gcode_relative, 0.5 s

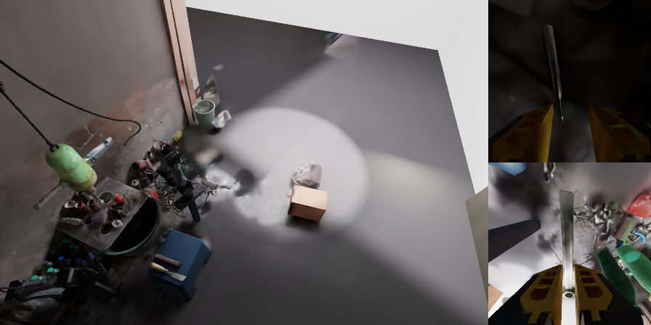R 167 -353 -68, -3 -2 -100, 100 9 -3, 11. L 104 468 -301, 25 10 -96, 73 -68 12, 43. Camera -842 3 1418, 43 -46 -78, -74 -68 0

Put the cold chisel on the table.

T1 G91 G1 X-14.0 Y58.4 Z35.2 A-0.1 B0.6 C17.1 S0.0
T2 G91 G1 X0.4 Y0.0 Z-7.1 A-0.3 B-0.1 C0.0 S41.9
